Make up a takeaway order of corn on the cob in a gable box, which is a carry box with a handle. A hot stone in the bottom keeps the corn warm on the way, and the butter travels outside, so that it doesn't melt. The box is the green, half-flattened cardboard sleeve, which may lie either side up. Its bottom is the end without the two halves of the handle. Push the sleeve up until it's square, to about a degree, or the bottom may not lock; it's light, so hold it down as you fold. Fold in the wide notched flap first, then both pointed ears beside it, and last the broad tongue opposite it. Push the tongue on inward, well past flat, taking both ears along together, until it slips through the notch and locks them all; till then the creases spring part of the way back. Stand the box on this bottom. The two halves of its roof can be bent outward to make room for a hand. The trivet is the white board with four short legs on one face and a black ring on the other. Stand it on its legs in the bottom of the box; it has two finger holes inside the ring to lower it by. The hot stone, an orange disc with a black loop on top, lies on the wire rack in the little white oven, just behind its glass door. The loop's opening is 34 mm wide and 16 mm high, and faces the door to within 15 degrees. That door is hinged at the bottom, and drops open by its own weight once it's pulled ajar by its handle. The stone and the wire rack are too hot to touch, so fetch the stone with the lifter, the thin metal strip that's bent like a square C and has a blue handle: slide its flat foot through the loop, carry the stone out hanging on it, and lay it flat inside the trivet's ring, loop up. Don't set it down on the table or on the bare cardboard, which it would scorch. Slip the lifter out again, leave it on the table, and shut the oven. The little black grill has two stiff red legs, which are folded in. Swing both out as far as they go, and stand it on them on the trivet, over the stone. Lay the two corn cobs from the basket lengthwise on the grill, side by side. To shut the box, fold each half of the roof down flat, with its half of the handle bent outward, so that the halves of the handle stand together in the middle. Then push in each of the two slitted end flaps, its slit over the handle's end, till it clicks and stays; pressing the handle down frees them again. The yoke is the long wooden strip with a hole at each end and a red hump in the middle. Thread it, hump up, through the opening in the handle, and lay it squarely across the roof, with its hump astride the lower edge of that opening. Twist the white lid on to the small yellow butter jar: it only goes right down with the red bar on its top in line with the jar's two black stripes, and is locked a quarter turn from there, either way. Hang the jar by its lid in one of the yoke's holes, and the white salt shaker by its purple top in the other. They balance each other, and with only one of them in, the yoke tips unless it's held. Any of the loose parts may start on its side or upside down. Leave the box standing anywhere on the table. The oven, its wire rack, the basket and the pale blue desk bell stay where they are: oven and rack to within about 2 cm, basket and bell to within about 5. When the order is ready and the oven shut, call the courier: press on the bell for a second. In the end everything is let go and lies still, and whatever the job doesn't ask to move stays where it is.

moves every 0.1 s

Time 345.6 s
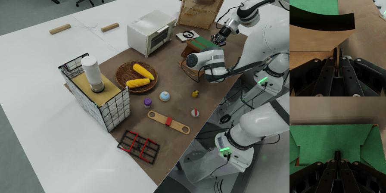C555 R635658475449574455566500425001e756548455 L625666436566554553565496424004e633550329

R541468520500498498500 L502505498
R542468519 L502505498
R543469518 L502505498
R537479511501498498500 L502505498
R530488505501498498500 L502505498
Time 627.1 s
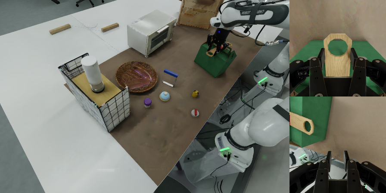C555 R687627486467586462556550566026e803555438 L617641438500600497442503581048e646549326

L499506501503500501490
L499505501503500501490
L499504501503500501490
L499504500
L499504500
L499504500
L499503500
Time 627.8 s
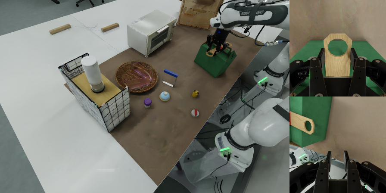C555 R687627486467586462556550566026e803555438 L617642439500600498442502581048e646549326

L499503500
L500503499
L500502499
L500502499
L500502498
L500502498
L500502498
L500502498
L500502498
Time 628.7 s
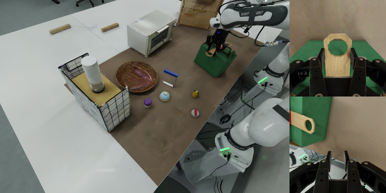C555 R687627486467586462556550566026e803555438 L617642439500600499442501581048e646549326

L500501498
L500501498
L500500498
L500500498
L500500498
L500500498
L500500498
L500500498
L500500498
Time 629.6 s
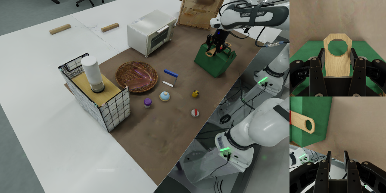C555 R687627486467586462556550566026e803555438 L617642439499600500442500581047e647549325

L501500498
hold
hold
hold
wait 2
L501501500500500499520
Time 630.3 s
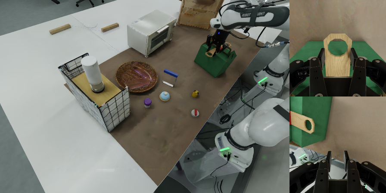C555 R687627486467586462556550566026e803555438 L617642439499600500441499581047e647549325

L501500500500500499520
L501500500500501499520
L501500500500501500515
hold
L500498502
